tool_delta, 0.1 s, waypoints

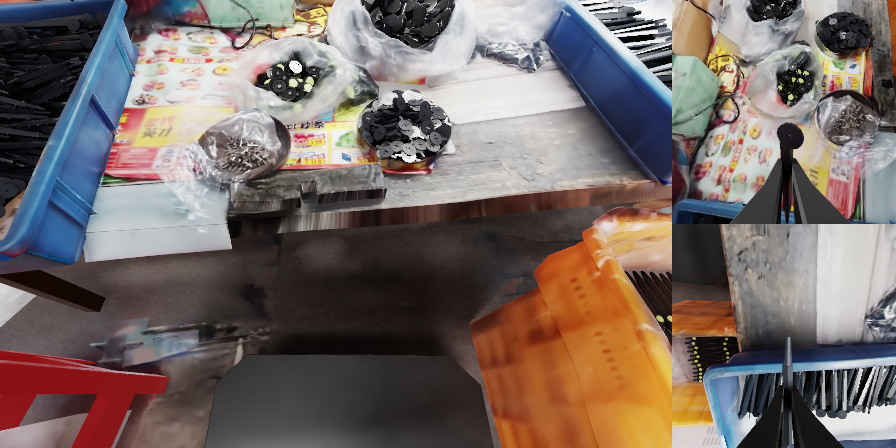R 335 139 288, -2 99 11, -11 -11 99, 6. L -224 100 354, 62 75 25, 23 13 -96, 7. Base. Camera 292, 0 87 50, 100 0 0

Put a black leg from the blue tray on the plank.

R543474507506502502495 L544524535500521496495 B500500500
